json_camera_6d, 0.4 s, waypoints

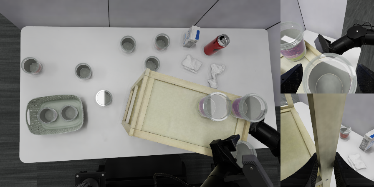R 279 36 697, -71 -58 40, 67 -73 14, 21. L 241 143 476, 68 -33 65, 45 89 -2, 78. Camera 935, 11 -8 -99
{"right": {"position": [0.279, 0.036, 0.697], "rotation": [-0.207, -0.364, -0.908, 0.671, -0.728, 0.138], "gripper": 0.021}, "left": {"position": [0.241, 0.143, 0.476], "rotation": [0.573, -0.310, -0.759, 0.453, 0.891, -0.022], "gripper": 0.078}}

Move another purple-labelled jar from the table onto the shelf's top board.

{"right": {"position": [0.279, 0.036, 0.697], "rotation": [-0.208, -0.364, -0.908, 0.671, -0.728, 0.138], "gripper": 0.016}, "left": {"position": [0.191, 0.151, 0.443], "rotation": [0.439, -0.475, -0.762, 0.502, 0.834, -0.231], "gripper": 0.079}}
